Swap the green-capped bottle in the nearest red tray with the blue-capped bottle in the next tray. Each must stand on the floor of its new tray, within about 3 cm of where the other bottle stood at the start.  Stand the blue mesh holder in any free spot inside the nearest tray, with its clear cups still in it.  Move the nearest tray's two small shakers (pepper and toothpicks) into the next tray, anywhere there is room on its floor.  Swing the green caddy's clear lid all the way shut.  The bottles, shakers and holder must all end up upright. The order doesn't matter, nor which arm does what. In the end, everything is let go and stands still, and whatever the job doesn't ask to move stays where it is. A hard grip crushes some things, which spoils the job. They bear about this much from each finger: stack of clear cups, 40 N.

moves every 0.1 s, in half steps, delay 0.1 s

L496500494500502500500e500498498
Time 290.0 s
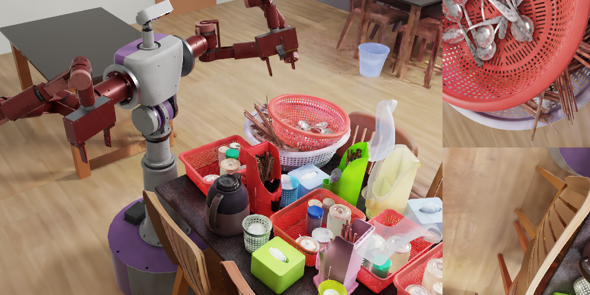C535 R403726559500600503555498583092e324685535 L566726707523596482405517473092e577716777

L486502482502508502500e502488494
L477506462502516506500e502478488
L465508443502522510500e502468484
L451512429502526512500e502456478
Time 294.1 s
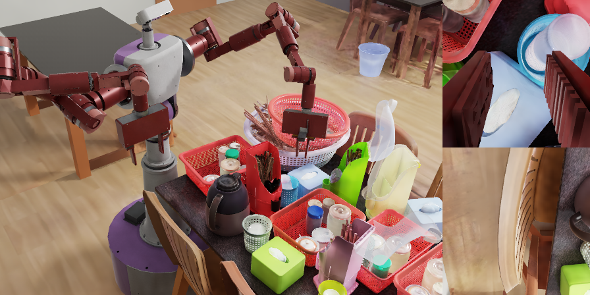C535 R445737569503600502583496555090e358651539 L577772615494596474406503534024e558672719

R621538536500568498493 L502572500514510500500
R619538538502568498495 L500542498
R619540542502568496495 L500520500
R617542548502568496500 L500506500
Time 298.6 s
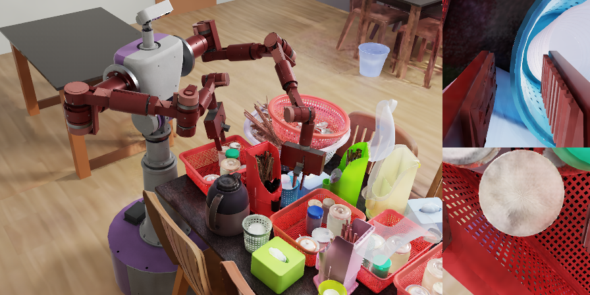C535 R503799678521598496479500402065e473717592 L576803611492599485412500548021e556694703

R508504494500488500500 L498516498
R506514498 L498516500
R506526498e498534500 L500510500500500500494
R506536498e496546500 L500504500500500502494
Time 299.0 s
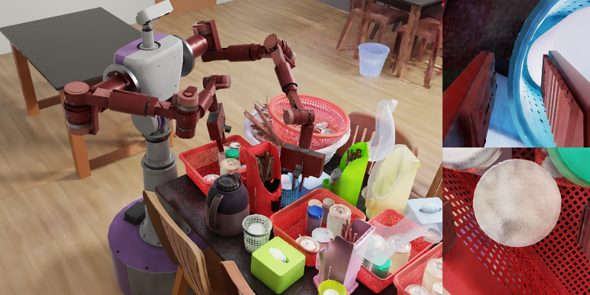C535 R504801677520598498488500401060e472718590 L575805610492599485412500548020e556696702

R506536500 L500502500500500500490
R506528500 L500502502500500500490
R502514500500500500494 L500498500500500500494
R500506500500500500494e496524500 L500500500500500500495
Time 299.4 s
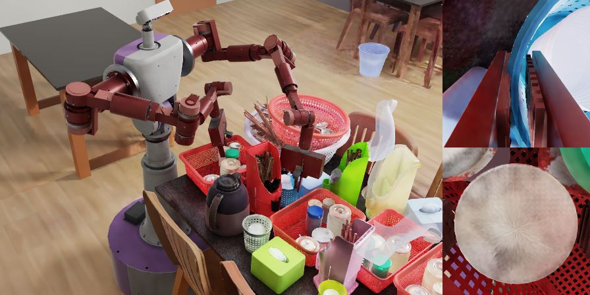C535 R506807677520598498487500401058e472725590 L575806610492598485412500548006e556696702

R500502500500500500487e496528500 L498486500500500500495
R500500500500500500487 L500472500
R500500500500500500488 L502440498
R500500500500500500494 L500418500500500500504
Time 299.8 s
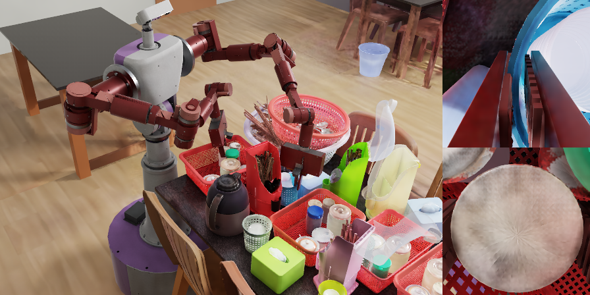C535 R506808677520598497487500401050e471728590 L575804610492599485412500548005e556695702

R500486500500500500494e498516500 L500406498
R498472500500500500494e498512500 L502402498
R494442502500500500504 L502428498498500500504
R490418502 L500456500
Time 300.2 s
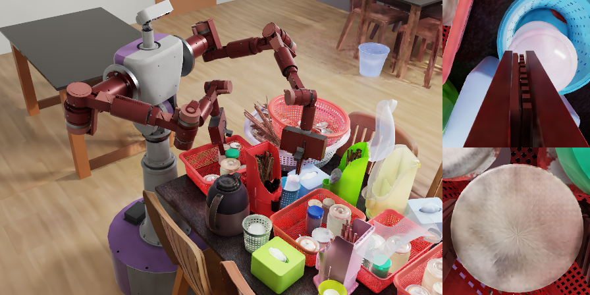C535 R505804677520598497487500401050e471729590 L575783610492599485413500549000e554685705

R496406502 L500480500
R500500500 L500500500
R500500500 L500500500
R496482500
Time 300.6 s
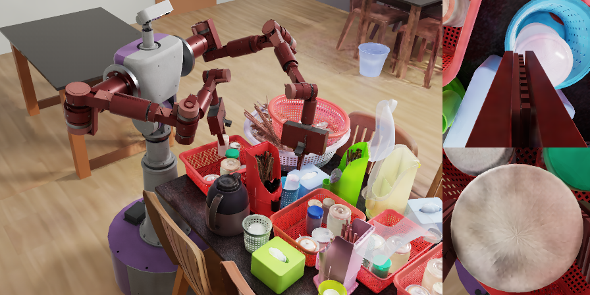C535 R504794677520598497488500401050e472724590 L575779610492598485413500549000e554683706

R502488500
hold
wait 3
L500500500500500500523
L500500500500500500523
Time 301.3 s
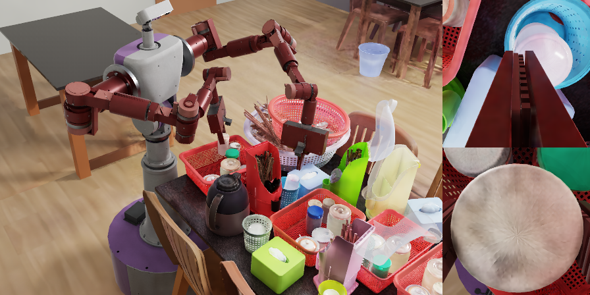C535 R505792677521598497488500401050e472723590 L575779610492598485413500549007e554683706

L500500500500500500508
hold
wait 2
L494502512498502502500
L488504524498504504500
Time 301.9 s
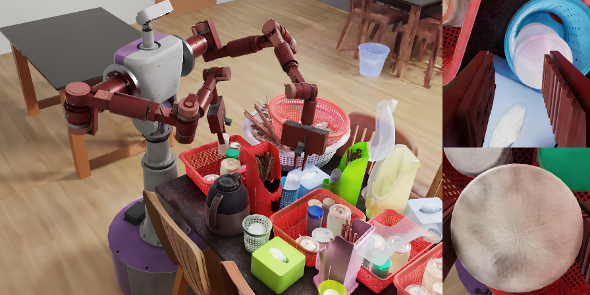C535 R505792677521598497488500401050e472723590 L575779610492598485413500549022e554683706

L477512548486518516500
L463522565474534528500
L461540555476530528500
L459556533480522524500
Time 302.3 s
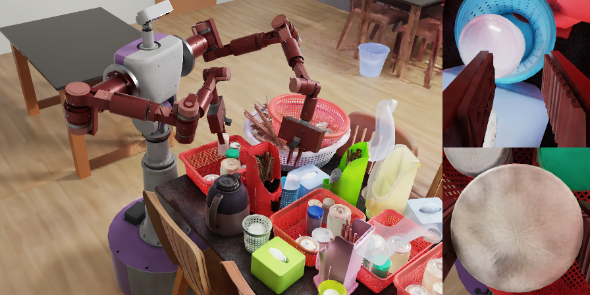C535 R505792677521598497488500401050e472723590 L569783621475594475422496563022e565685722

L468564506488510512500
L470570486
L476558482
L480550484
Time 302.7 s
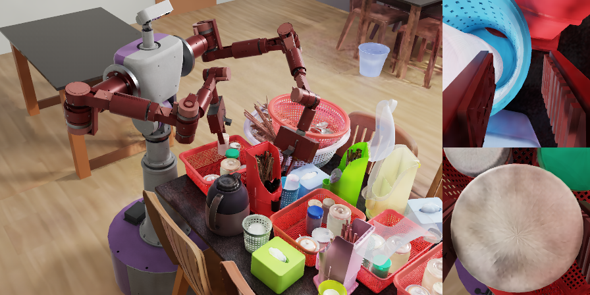C535 R505792677521598497488500401050e472723590 L563794621466589470428496569022e570694728

L484536490
L488526494
L494514496500500500494
L498506500500500500494
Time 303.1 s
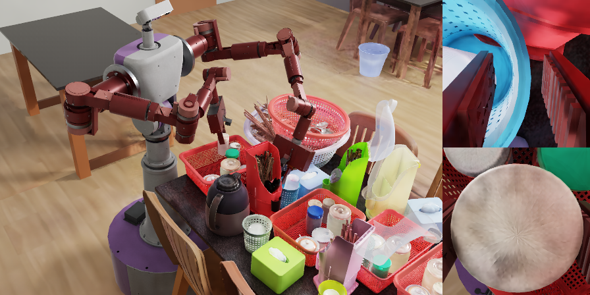C535 R505792677521598497488500401050e472723590 L559803619466589471428495569021e570699724

L500500500500500500489
L500500500500500500490
L500500500500500500493
L500500500500500500495
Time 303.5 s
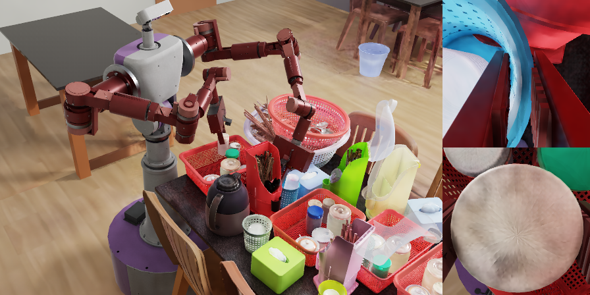C535 R505792677521598497488500401050e472723590 L558803619466589471428495569007e569699724

L500500500500500500495
L500500500500500500495
L500488500500500500495
L500474500500500500504
L504450502504500490500
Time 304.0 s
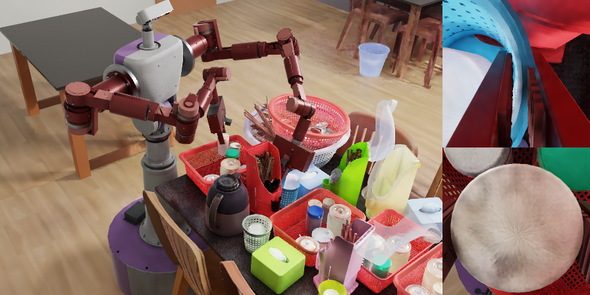C535 R505792677521598497488500401050e472723590 L559802619466589471428495569005e569697724

L506428504508500482500
L506410500506502484500
L502406500504502488500
L502432500502500492500
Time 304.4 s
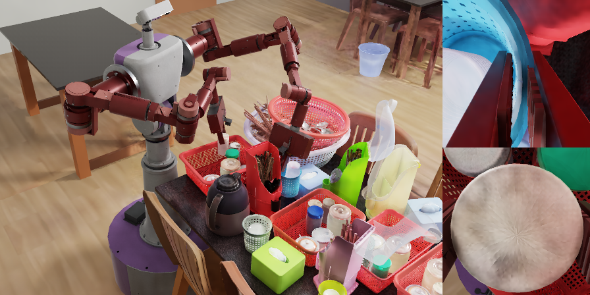C535 R505792677521598497488500401050e472723590 L559787620474593475427499569005e566685723

L502454498
L500478500
hold
hold
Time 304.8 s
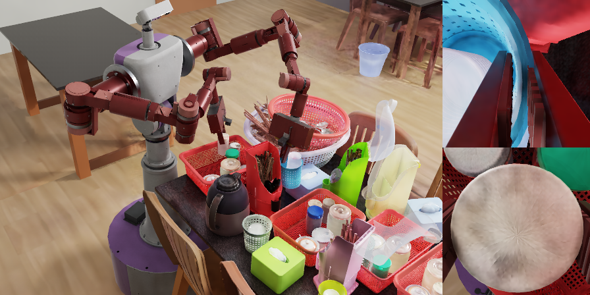C535 R505792677521598497488500401050e472723590 L560778620477594475428500569005e564679724

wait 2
R500486500
R500472502
R500458502
R500448500
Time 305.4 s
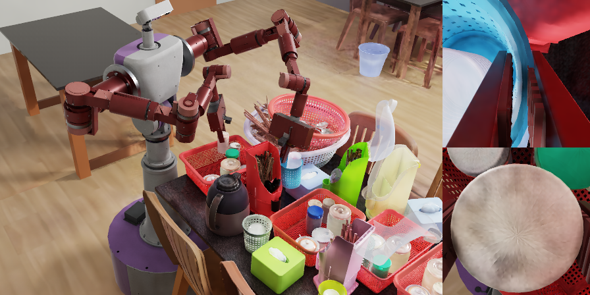C535 R505788677521598497487500401050e472722590 L560778620477594475427500569005e564679724

R500452476
R499458454
R499454422 L502490512
R497446402500496500500 L502478522
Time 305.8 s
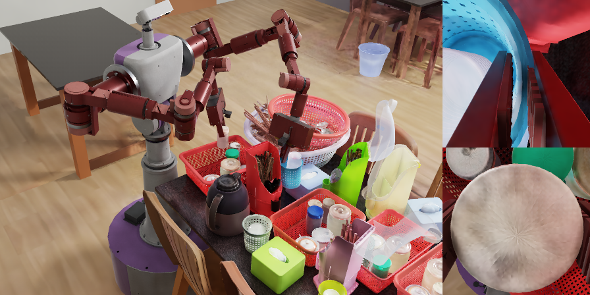C535 R504778670520598497488500401050e471717584 L559778620477594476428500569005e564679725

R502442388500494500500e466456395 L505450546500510500500
R504442382500494500500e456454391 L505428566500520500500
R506444382500490500500 L499418586498544500500
R508448380500488500500 L493414596498568500500
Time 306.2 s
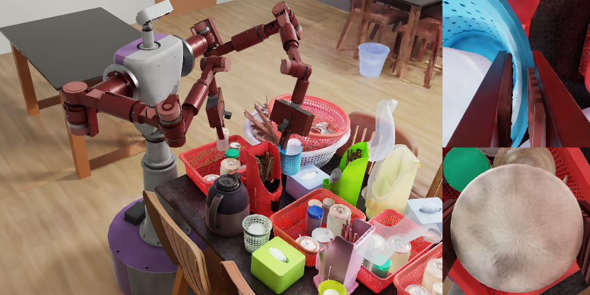C535 R504766647520598498494500400050e464710563 L559767631474594479438500578005e565674734

R512448378500486500500 L473434594500576502500
R514450378500484500500 L457456585500578502500
R522456378502486500500e427472419 L435482577500582500500
R528460378502486498500e429472429 L417502571500586500500
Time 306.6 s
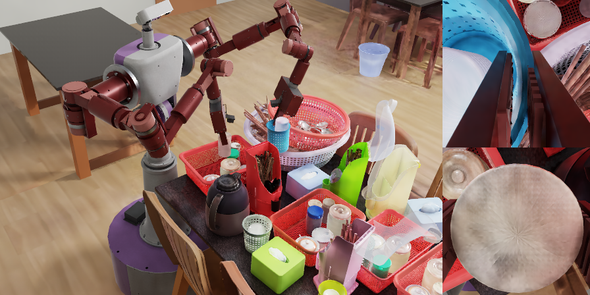C535 R506756622520598501507499400050e451706544 L552754650466594496491501600005e567674742

R540468379500488498500 L403520559502590500500
R550476381500488500500 L397530544502590500500
R562490387500486500500 L392538528500590500500
R570502393500486500500 L392542518500590500500
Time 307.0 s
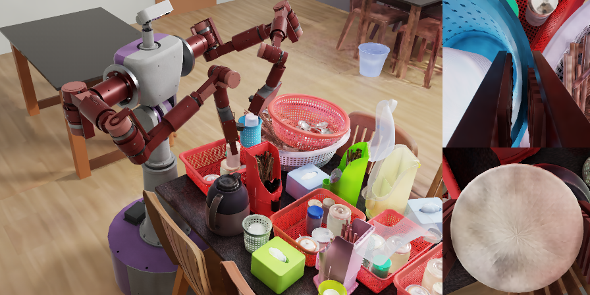C535 R515750597520598503519499402050e440703533 L531759662472594519556501583005e566675736

R579518407500486500500e496498498 L388546508500584498500
R587532413502486500500e510500508 L378548500500580498500
R589546427500486500500 L388546494502552500500
R593558435500488500500 L396542492502528500500
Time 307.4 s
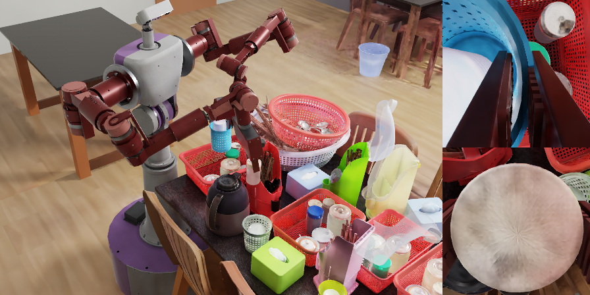C535 R531753579519598506530500404050e439703532 L509767664487594530591500541005e560677720

R591572449500492500500 L428530493500514500500
R591578455500494500500 L456518495
R581572467 L480508500
R568566475 L496500500
